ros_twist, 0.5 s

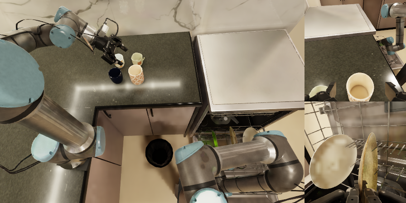R 436 -588 419, 63 -35 -69, -13 84 -53, 7. L 502 205 1045, 11 -69 -72, -99 -16 0, 88. Camera 33 -155 1662, 40 21 -89, 33 -94 -7

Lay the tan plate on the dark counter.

right_twist: {linear: {x: -0.003, y: 0.009, z: 0.042}, angular: {x: 0.00, y: 0.00, z: 0.00}}
right_gripper: {position: 0.000}
left_twist: {linear: {x: 0.000, y: 0.000, z: 0.000}, angular: {x: 0.00, y: 0.00, z: 0.00}}
left_gripper: {position: 0.088}
